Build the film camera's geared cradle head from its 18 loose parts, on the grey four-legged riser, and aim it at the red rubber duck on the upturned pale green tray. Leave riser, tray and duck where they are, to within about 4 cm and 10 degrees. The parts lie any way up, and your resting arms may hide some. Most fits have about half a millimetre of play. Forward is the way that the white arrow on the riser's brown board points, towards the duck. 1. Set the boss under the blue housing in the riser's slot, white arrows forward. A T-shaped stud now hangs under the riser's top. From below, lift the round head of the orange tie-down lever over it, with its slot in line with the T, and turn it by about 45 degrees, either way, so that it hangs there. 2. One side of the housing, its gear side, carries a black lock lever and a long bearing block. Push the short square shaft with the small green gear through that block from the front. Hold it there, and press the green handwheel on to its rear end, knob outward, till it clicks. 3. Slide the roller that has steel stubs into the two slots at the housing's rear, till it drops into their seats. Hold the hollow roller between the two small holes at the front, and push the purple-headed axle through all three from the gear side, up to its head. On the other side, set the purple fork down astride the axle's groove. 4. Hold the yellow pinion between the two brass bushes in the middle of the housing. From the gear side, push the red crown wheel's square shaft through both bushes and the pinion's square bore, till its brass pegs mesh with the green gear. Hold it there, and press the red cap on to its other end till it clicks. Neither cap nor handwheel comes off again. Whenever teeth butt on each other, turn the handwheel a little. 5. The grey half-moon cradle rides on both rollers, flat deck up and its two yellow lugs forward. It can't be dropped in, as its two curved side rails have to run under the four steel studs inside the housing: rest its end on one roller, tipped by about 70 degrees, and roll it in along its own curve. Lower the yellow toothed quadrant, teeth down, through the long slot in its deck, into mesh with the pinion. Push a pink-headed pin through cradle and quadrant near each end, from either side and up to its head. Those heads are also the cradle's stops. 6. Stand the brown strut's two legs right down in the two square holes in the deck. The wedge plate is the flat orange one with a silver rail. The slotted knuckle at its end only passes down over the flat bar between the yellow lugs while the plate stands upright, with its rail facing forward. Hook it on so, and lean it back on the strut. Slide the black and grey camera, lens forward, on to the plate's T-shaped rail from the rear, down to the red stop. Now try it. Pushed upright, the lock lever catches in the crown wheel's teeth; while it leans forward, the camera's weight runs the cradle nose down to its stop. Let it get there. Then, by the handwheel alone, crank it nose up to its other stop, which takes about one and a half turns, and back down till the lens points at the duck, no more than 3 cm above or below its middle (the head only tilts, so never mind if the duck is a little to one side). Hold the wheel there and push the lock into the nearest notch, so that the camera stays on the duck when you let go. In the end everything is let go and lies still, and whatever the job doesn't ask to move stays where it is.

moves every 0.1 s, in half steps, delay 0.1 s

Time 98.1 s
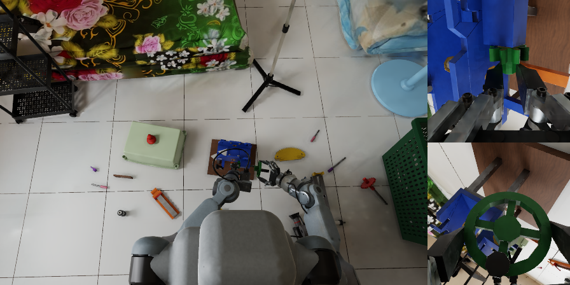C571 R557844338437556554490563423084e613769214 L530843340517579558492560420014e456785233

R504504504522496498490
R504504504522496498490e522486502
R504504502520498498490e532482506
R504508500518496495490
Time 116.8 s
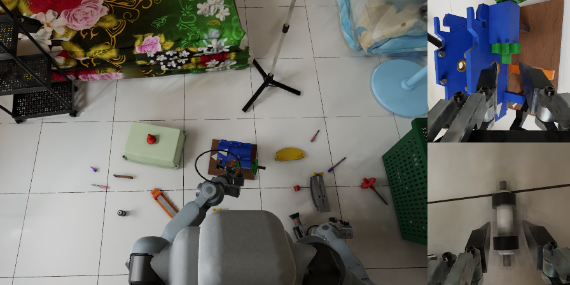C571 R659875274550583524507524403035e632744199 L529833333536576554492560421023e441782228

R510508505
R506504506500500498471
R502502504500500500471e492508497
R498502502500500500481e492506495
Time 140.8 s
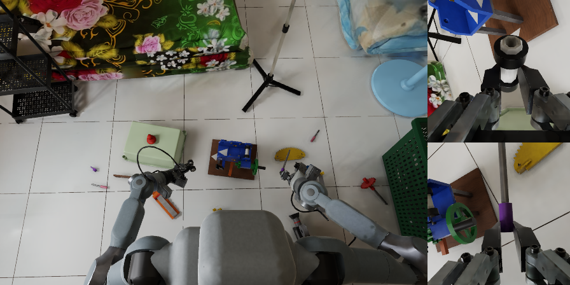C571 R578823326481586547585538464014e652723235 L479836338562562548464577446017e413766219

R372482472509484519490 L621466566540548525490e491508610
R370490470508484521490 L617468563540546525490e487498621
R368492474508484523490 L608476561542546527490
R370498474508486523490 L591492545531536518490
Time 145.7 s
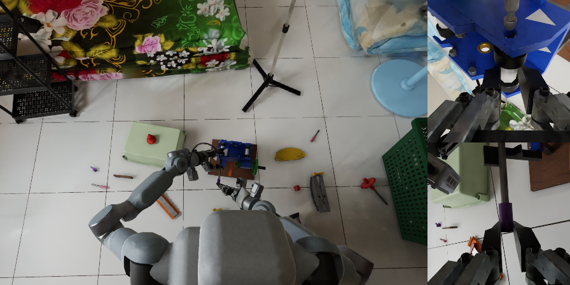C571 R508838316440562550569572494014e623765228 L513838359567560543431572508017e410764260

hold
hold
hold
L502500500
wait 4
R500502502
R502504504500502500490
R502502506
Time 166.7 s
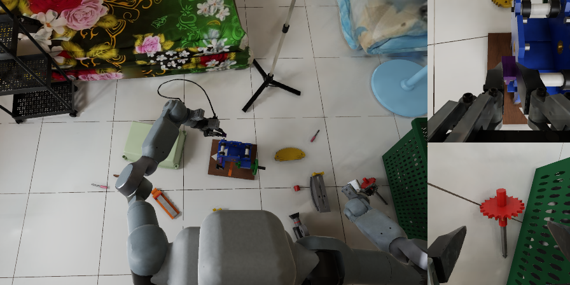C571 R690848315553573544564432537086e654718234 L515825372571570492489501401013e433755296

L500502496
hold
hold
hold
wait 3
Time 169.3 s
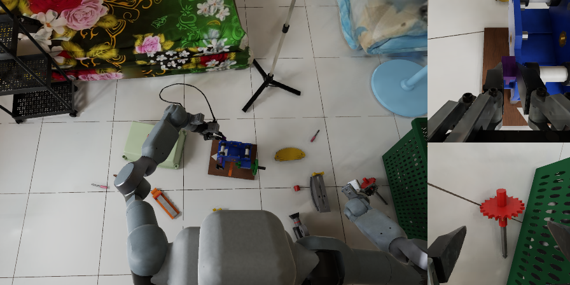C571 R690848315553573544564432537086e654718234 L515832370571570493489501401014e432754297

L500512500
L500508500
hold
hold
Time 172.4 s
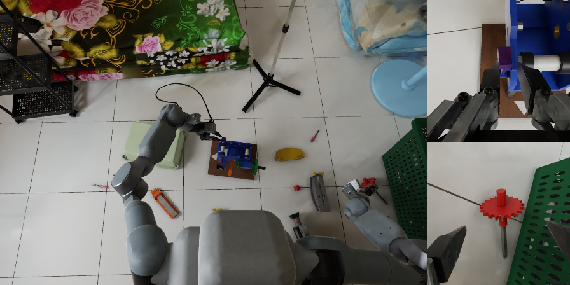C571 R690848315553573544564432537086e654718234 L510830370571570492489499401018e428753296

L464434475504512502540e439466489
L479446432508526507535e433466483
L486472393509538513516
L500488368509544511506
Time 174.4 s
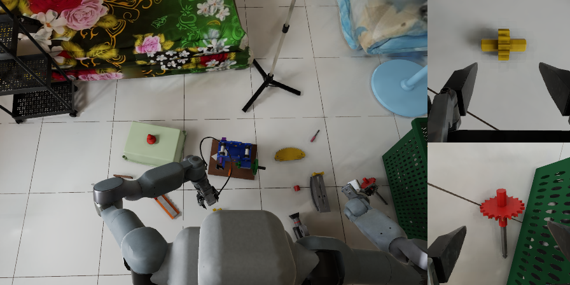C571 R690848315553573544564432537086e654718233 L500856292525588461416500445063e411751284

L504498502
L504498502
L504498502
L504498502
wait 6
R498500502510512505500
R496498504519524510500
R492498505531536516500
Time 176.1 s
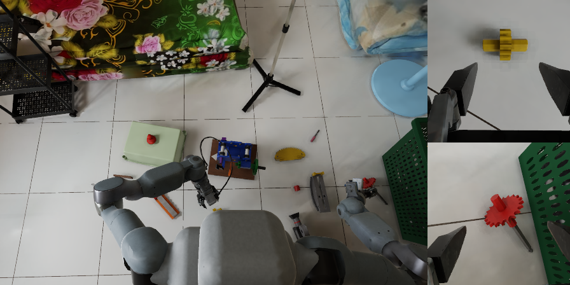C571 R688847317558568545580442484086e651726229 L501856292525589461416500445063e412751284

R491496507546554524500
R491494507546554524500
R491496507544554524500
R491494509546554524500
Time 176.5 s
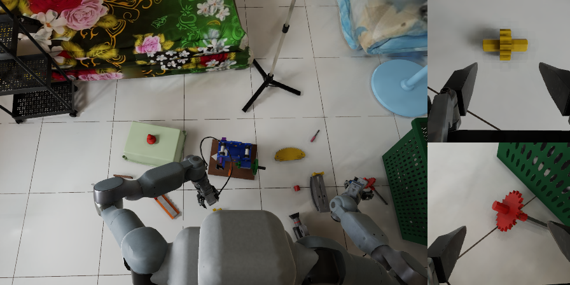C571 R686847318564564542572469438086e646736223 L501856292525589461416500445063e412751284

R491494509546554524500
R493492510546554524500
R493492511546556524500e445570482
R493492513546556524500e441570487
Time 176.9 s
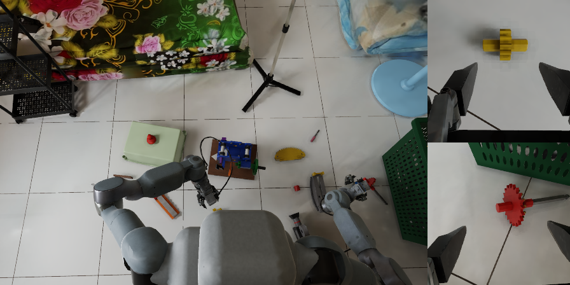C571 R684847319569562537543505410086e637748219 L501856292525589461416500445063e412751284

R495494514548556524500
R497494512546556524500
R495494510546554524500
R497492512546554522500e409572507
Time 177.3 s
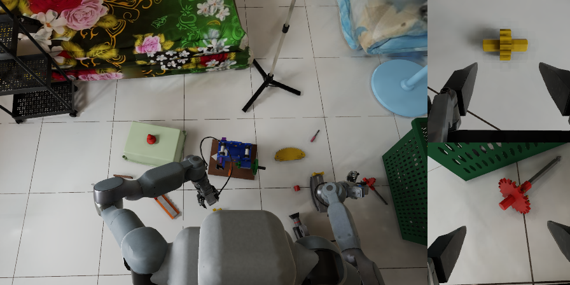C571 R682847321572564529500541409086e624762218 L501856292525589461416500445063e412751284

R497494510546556524500e394578516
R497496508548558526500
R501494510548556524500
R501496510543550519500e398552548
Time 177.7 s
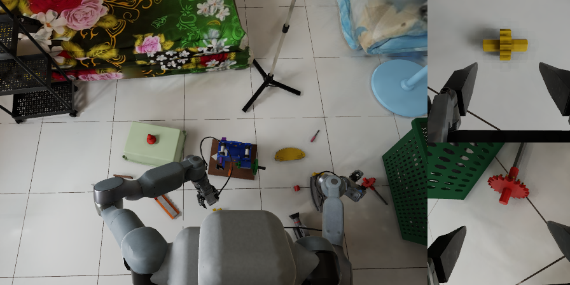C571 R680846323570567522459564436086e606775222 L501856292525589461416500445063e412751284

R503500508537544519500e395546556
R513514509523528514500
R527518508510512505500
R518516501
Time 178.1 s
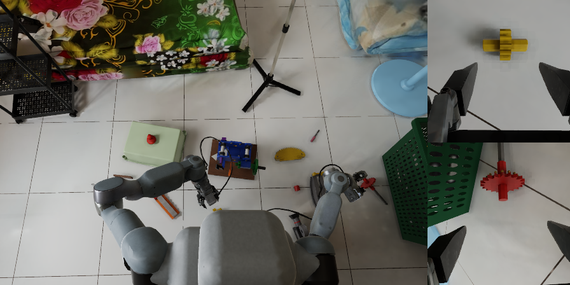C571 R683848325568570520439570463086e590782230 L501856292525589461416500445063e412751284

R506508498e485504513
Re485504509
hold
hold
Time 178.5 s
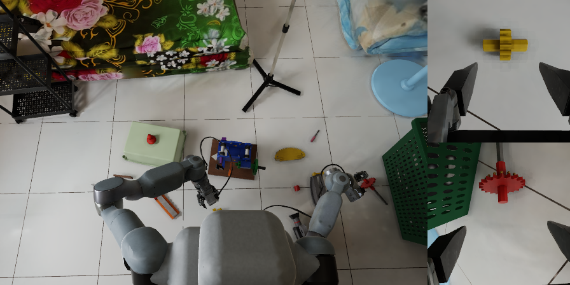C571 R683849325568570520439570463086e589783233 L501856292525589461416500445063e412751284

hold
hold
R520520504500500500460 L500500500500500500471
R540540505500500500460 L500500500500500500471
R554550504500502500460 L502512496498500498480
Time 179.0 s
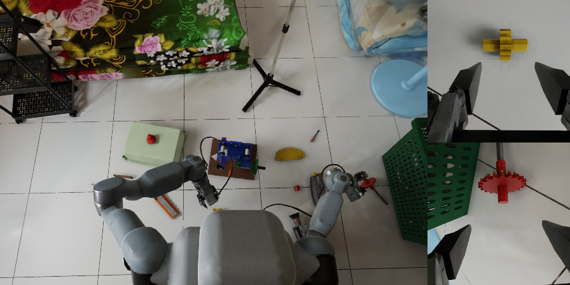C571 R686852326568570520439570464067e589783235 L501856292525589461416500445047e412751284

R552548504498502500477e510498547 L505522492498500498494
R532532500498502500489e501500534 L499520490
R526528500 L501528486496500500500
R528528502 L505538486
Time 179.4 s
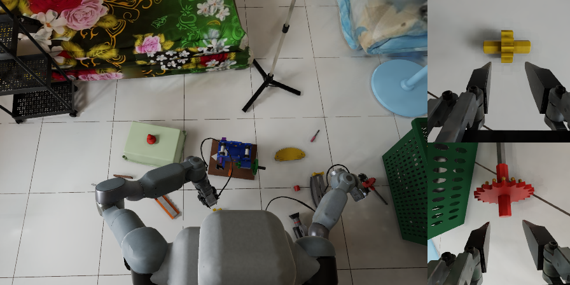C571 R694860327568570519438570464036e592782242 L502859292527588460416501445035e413752284

R526524500 L501538484496500500500
R522520502 L501530486
R518516503 L501524490
R516514503 L501520488
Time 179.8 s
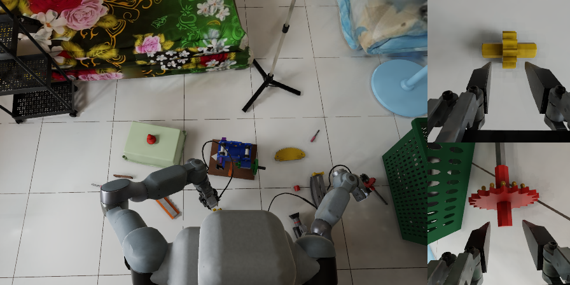C571 R698865327568570519438570464036e594781247 L503865290528587459416501445035e416755284

R512510503 L499516490
R512508501 L501516490
R512508503 L501516490
R512506503 L501514490
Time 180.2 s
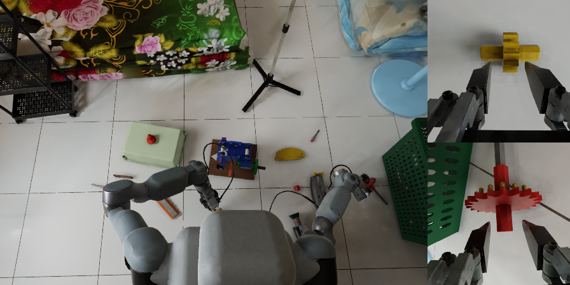C571 R700867328568570519438570464036e596780249 L504868288528587459416501445035e417757283

R510506503 L499512492
R510504501 L501512492
R508502501500500500470 L499508492498500502472
R506500500500500500470 L496504494498500500472
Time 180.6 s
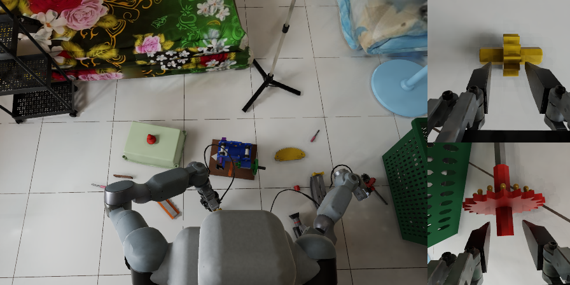C571 R702869328568571519438570464031e597780251 L505869287527587459416501445030e418757283

R504498500502500498480 L496504498500500500482
R500500498500500500490 L496504498500500502491
R500500498500500500490 L494504498500500502491
R500500498500500500490 L494502498500500502491
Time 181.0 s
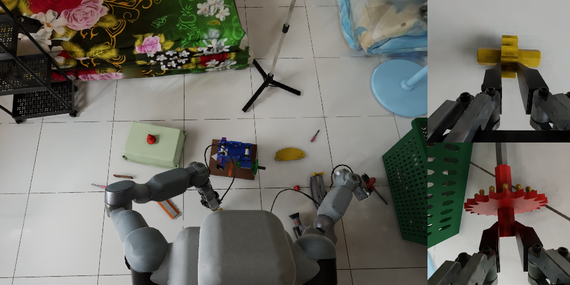C571 R702868329568570519438570464017e597780251 L505869287527587459416501446016e418758283

L494502498
L494504498
L494504498
L494504498
L494504498
L494504498
L494502498
L494502498
L494502498
L494502498
L494502498
L496502498
L496502498
L498502498
L498502498
L498502498
L496502498
L498502498
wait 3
R486490497 L498486498
R472482496 L498468498
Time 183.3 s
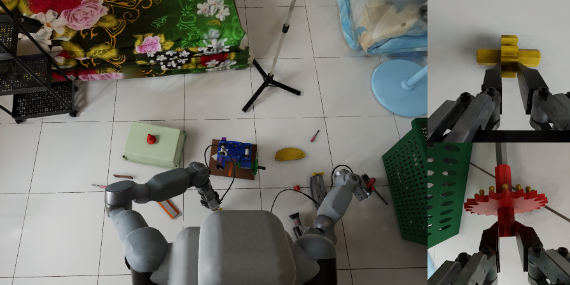C571 R702868328568570519438570464017e596780250 L504869287526587459416500446016e418757283

R450464494500492494490 L506434502
R436450493501486486490 L513406511
R413446487500476478490 L515386519502498494490
R395446486500466472490 L516374521500496494490
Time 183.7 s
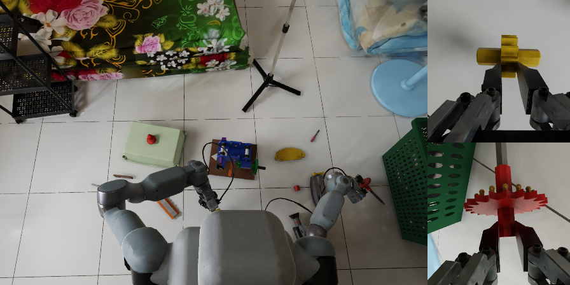C571 R691861327571566524445573460017e589783238 L502857286525587458417498445016e413753283

R383450483500462470490 L517372533502494494490
R381454481500460472490 L521372542502490494490
R381456483500458472490e488464375 L522378556502484494490
R381458481500458474490e509454380 L525386568503482492490
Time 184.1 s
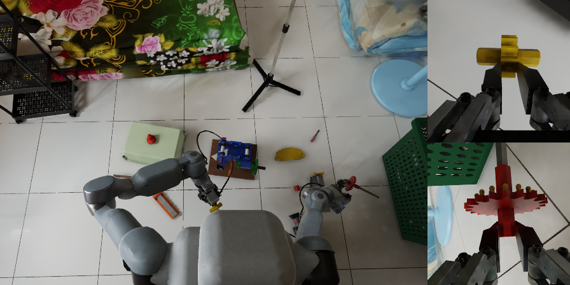C571 R667852323574550544474582449017e577781214 L504833291529586459421498439016e406745285

R377462480498456476490 L529402587503474492490e490456525
R377462480500456476490 L532416601502468494490e496458530
R377466480500456480490e527444416 L531442615502464494490
R377470478497456482490e544440423 L537460623501460492490
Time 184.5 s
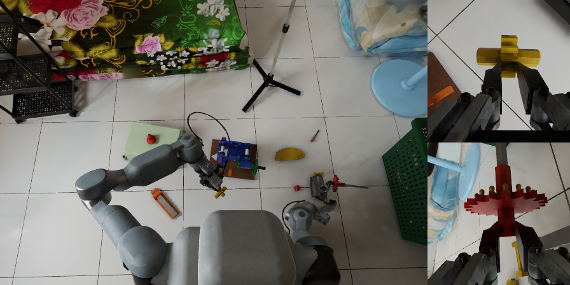C571 R643844320565538566506584446017e579771193 L509816307540585465434500424016e405738289

R377466480497454482490 L538482625498458494490
R373470480497454484490 L538494627500456494490
R375472480497452488490 L539508623500456494490
R377472480497452490490e553444462 L539518619498458494490
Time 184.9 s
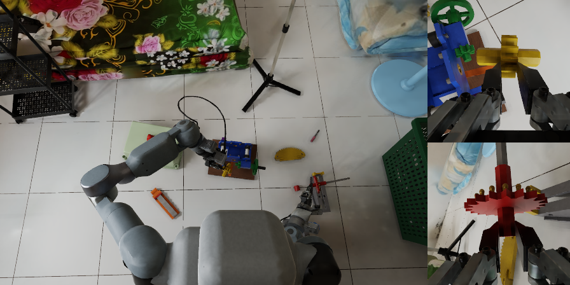C571 R618837316544532584534581452017e586760180 L515814331551583479461501408016e409740292

R377472480495454490490 L538524605498462494490
R373474480495454492490 L532524599498464494490
R373476480494454496490 L530524575498472496490
R375476480492452497490 L528522556500480496490
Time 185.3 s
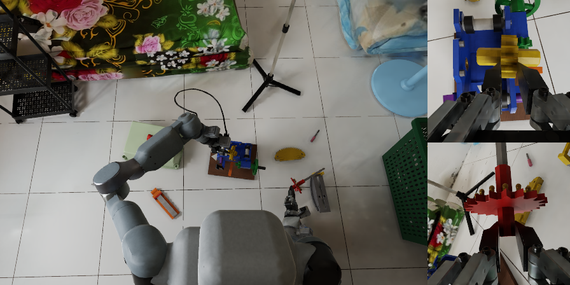C571 R589832311512534593555576465017e598749174 L522821353557582493488500401016e417745295

R375476482492454499490 L522516530500490496490
R375478482492454501490 L515512511
R373484482490454505490 L512502505
R375486482488456505490 L512494505
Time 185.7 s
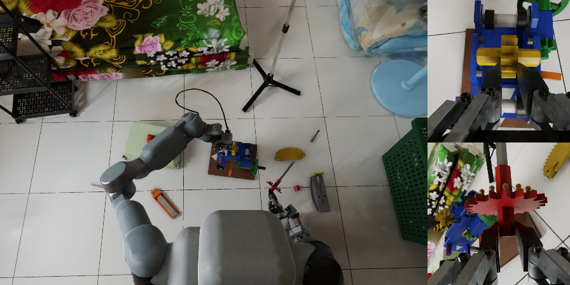C571 R566829307484540590563574478017e608743175 L524825356558581496493500400016e421748296

R375488484487458507490 L510492505
R375490488487458509490 L510490505
R377504488487460511490 L510490505
R378514491485462513490 L510490505
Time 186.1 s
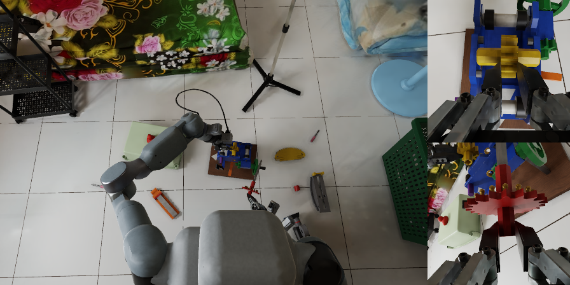C571 R540829302455548575564576489017e615745182 L524825356558581496493500400016e421748296

R402540494485470511490 L510490505
R424560500489478509490 L508492505
R461560507494488506490 L506492504
R491550513 L504494502
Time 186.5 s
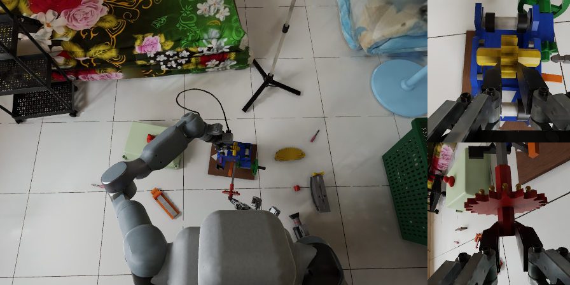C571 R521838300438551560559580494017e615755191 L525825356559581496493500400016e421748296

R505534516 L502494502
R503520512 L502496502
R503506510 L502496502
R502502506 L502496502
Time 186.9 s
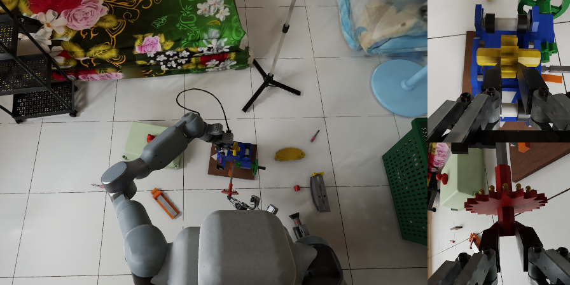C571 R521844302437551559559580493017e613759194 L525825356559581496493500400016e421748296

R500500506 L502496502
R500498506 L502496502
R500498506 L502496502
R500498504
R500498504
R500498504
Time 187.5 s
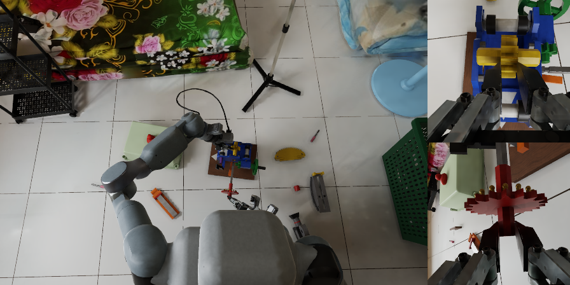C571 R521844302437551559559580494017e613759195 L525824356559581496493500400016e421748296

R500498504
R500498504
R500498504
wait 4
L500502500
L500506500
L500508498
L498508498
L498510496
L498510496
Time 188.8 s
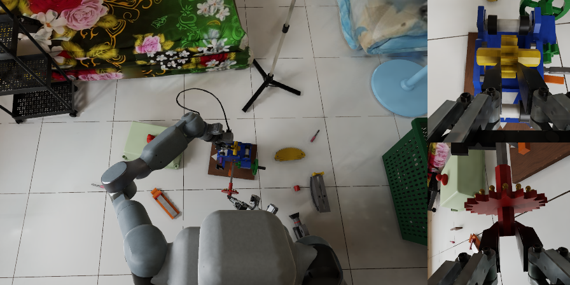C571 R521844302437551559559581494017e613759195 L525825357559581496493501400016e421748296

L500512496
L500514496
L498516496
L498518496
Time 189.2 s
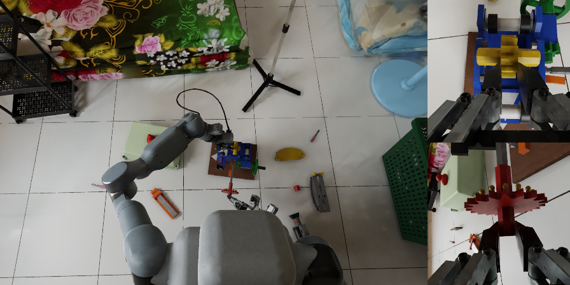C571 R521844302437551559559581494017e613759195 L526826357559580496493501400016e422748296

L498524496
L496532496
L492540495
L490546495
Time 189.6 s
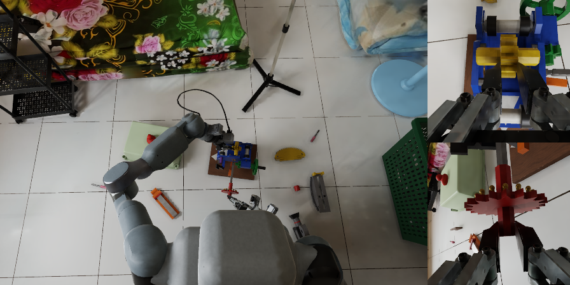C571 R521844302437551559559581494017e613759195 L527827357561579496492501400016e423749296

L488552497498498506490
L486554499500498506490
L488558499500498506490
L490562499500498506490
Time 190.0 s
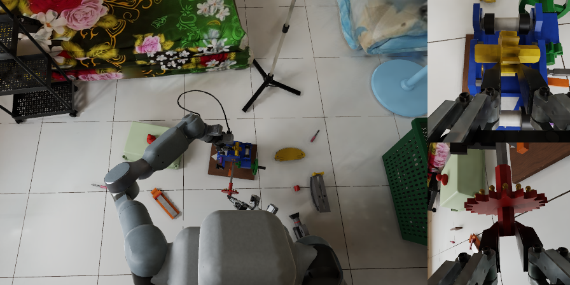C571 R521844302437551559559581494017e613759195 L527829356561579495491501400017e423750296

L490566499499496508490
L490572499499496508490
L490576499499496508490
L492580499499498508490
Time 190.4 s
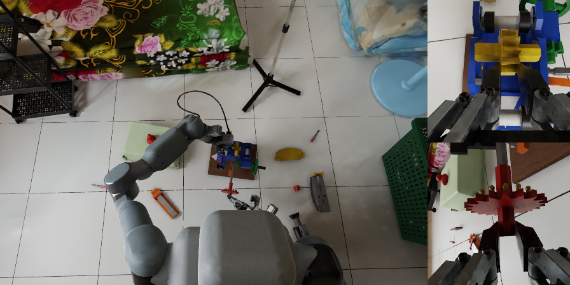C571 R521844302437551559559581494017e613759195 L527829356562579496491501400017e423750295

L492580499497498508490
L492580499497498508490
L492580499497496508490
L494578500497496508490
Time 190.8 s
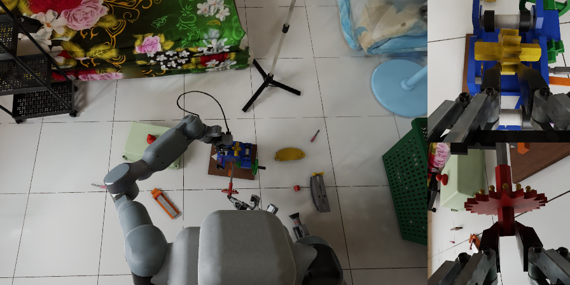C571 R521844302437551559559581494017e613759195 L526830356562578496491502400017e423750295

L494578500497498508490
L494578500497498508490
L494578500497496508490
L494578500497496508490
L494578500497496510490
L494578500497496510490
L494576500499498508490
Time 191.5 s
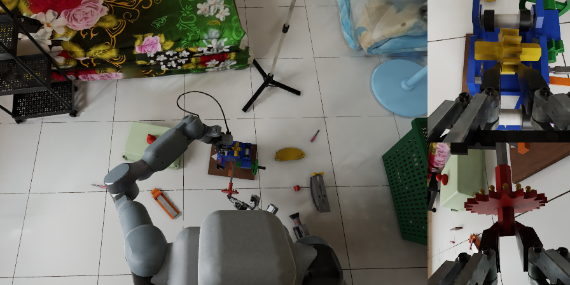C571 R521844302437551559559581494017e613759195 L526830356562579496491501400018e423750295

L494576500499498508490
L494574500497498508490
L496574500497498508490
L496574500497496508490
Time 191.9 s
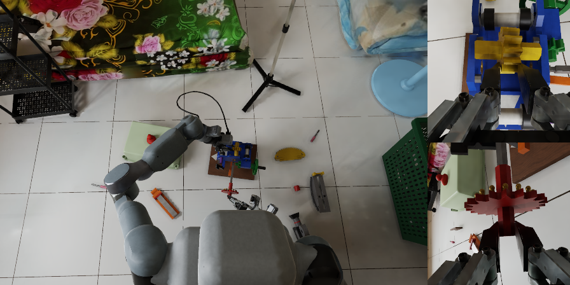C571 R521844302437551559559581494017e613759195 L526830356562578496491502400018e423750295

L496574500499496508490
L496572500499498508490
L496572500497498508490
L496572500497498508490
L496570500497498508490
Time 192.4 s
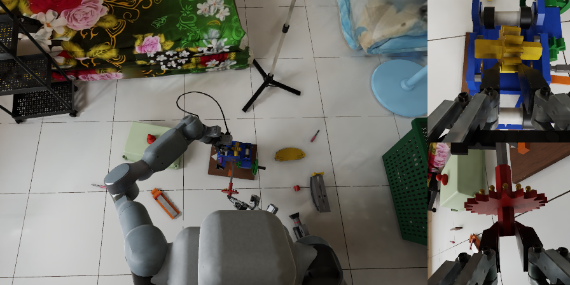C571 R521844302437551559559581494017e613759195 L526831356562578496491501400018e423750295

L498566498499498508490
L500560498499498508490
L500556498499498508490
L500552496500498506490
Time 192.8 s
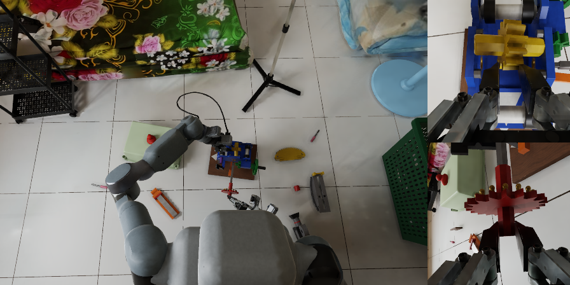C571 R521844302437551559559581494017e613759195 L525833357561579496491501400019e424751295

L500548496
L500500500500500500490
L500500500500500500490
L496490504
